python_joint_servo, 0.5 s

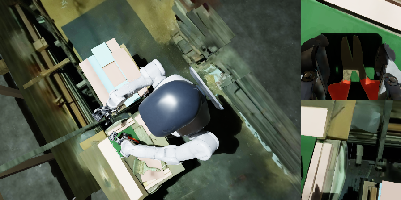R joints -88 -75 91 -127 -73 2 63, 465 -238 230, 83 13 -54, 14 -99 -3, 120. L joints 49 -87 -42 -64 67 -30 -55, 445 -50 22, 17 -44 -88, -94 -35 0, 50. Camera 175 -4 1297, -9 -14 -99, -84 55 0
right.servo_j([-1.538, -1.314, 1.588, -2.221, -1.279, 0.034, 1.099])
right.gripper.move(0.120)
left.servo_j([0.849, -1.520, -0.727, -1.121, 1.168, -0.515, -0.966])
left.gripper.move(0.050)

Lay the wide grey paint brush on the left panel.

left.servo_j([0.896, -1.417, -0.812, -1.416, 1.046, -0.472, -1.189])
left.gripper.move(0.051)
